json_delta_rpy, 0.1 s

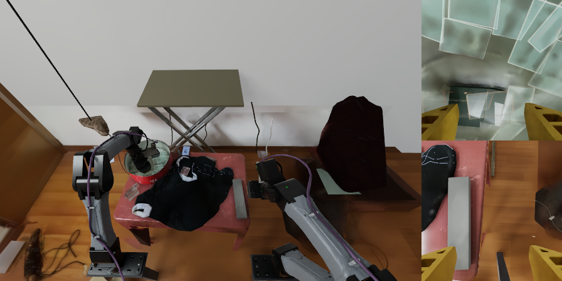R 246 -249 149, 49 2 -87, 5 -100 1, 61. L 429 307 26, 4 -8 -100, -81 -59 2, 54. Camera -91 -66 830, 66 3 -75, 2 -100 -2

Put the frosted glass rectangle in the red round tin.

{"right": {"grip": 0.67}, "left": {"position": {"x": -0.2, "y": 0.0, "z": 19.6}, "rotation": {"roll": 0.0, "pitch": 0.2, "yaw": 0.0}}}
